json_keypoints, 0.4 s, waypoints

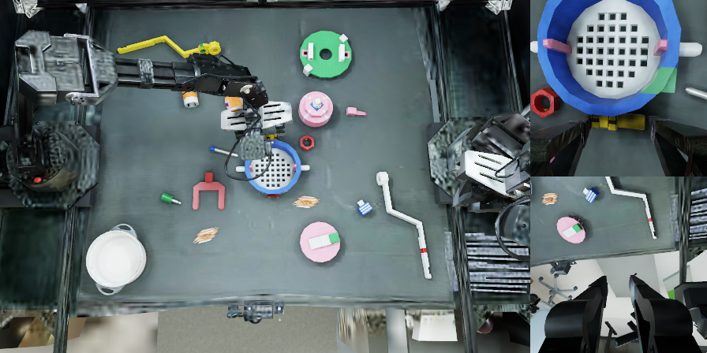R -136 -333 270, -27 27 -93, -29 -94 -18, 21. L 67 -4 26, -20 -18 -96, -6 98 -18, 54. Camera -264 -1 990, 24 0 -97, -1 -100 0
{"right": {"points": [-104.0, -365.1, 380.7, -130.2, -313.8, 273.5, -142.3, -352.6, 265.8]}, "left": {"points": [91.3, 17.6, 141.7, 65.3, 32.1, 19.7, 69.4, -40.7, 32.7]}}

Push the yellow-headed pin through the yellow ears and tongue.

{"right": {"points": [-111.7, -359.2, 373.5, -135.5, -311.4, 264.1, -147.1, -350.2, 257.3]}, "left": {"points": [91.7, 17.4, 139.8, 66.4, 11.8, 21.5, 68.4, -21.0, 27.3]}}
